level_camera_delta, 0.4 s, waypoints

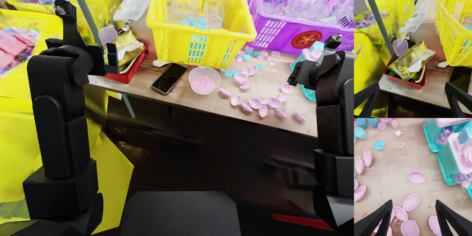R 404 380 357, 18 83 53, 94 0 -33, 63. L -213 273 364, -2 40 91, 100 7 -1, 99. Base. Camera 483, 1 87 50, 100 -1 0

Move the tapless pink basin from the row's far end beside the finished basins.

done
